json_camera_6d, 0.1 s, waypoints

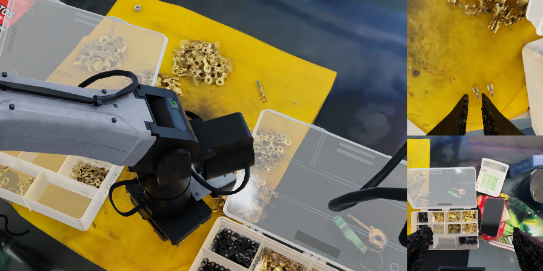R 237 89 454, 25 12 96, 86 43 -27, 94. L -47 128 762, -2 54 84, 65 65 -40, 18. Camera 739, -1 -53 -85
{"right": {"position": [0.237, 0.089, 0.454], "rotation": [0.444, -0.896, -0.001, 0.862, 0.427, -0.274], "gripper": 0.094}, "left": {"position": [-0.047, 0.128, 0.762], "rotation": [0.759, -0.539, 0.365, 0.650, 0.649, -0.395], "gripper": 0.018}}

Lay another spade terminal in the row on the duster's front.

{"right": {"position": [0.237, 0.089, 0.454], "rotation": [0.444, -0.896, -0.001, 0.862, 0.427, -0.273], "gripper": 0.094}, "left": {"position": [-0.045, 0.117, 0.746], "rotation": [0.968, 0.220, -0.123, -0.251, 0.820, -0.514], "gripper": 0.019}}
